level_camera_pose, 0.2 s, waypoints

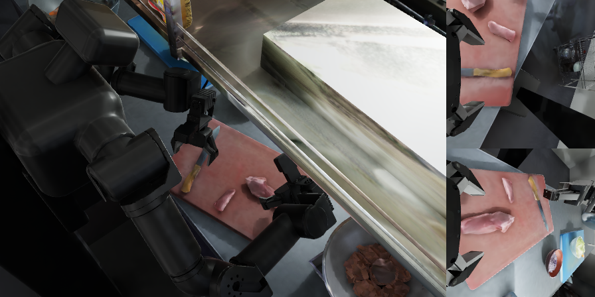R 152 1084 601, -39 75 53, 80 0 60, 107. L -97 1077 699, -18 89 -43, -92 0 40, 107. Camera 1171, 0 82 57, 100 0 0
R538771400461575553580500560107 L476769425482589457408500540107

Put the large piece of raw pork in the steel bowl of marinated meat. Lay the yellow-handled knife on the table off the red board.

L476769425481589457408500540103
